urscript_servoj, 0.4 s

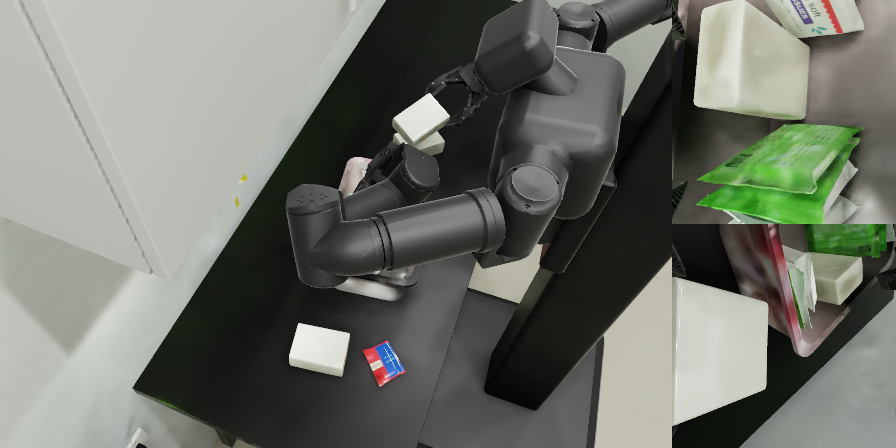R joints 90 -54 -46 -121 -24 -27 28, 247 -317 175, 54 66 -52, 84 -48 27, 84. L joints 83 142 52 -147 -48 40 -77, 320 69 161, 43 -3 -90, -16 98 -11, 92. Camera 59 803 1167, 23 -55 -80, -92 -39 1
servoj([1.5794, -0.9352, -0.7979, -2.1089, -0.4172, -0.4756, 0.4954]) # right
rq_move(56) # right
servoj([1.4452, 2.4775, 0.9040, -2.5623, -0.8356, 0.6931, -1.3364]) # left
rq_move(37) # left

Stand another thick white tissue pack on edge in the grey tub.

servoj([1.6163, -1.0443, -1.1449, -2.3431, -0.2866, -0.2951, 0.7399]) # right
rq_move(106) # right
servoj([1.3276, 2.0815, 0.7354, -2.6576, -0.9041, 0.4685, -1.1615]) # left
rq_move(20) # left
